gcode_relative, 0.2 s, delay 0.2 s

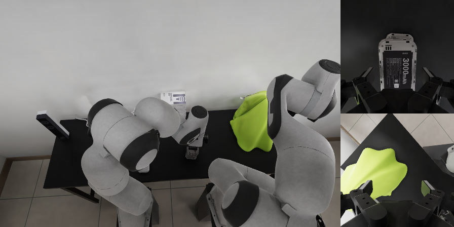R 241 -461 351, 2 -2 -100, -72 70 -3, 85. L 270 -96 79, 0 1 -100, 16 99 1, 80. Camera -169 33 1129, 52 -1 -85, -6 -100 -2

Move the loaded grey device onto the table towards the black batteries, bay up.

T2 G91 G1 X0.0 Y0.0 Z0.0 A0.0 B0.0 C0.0 S79.7
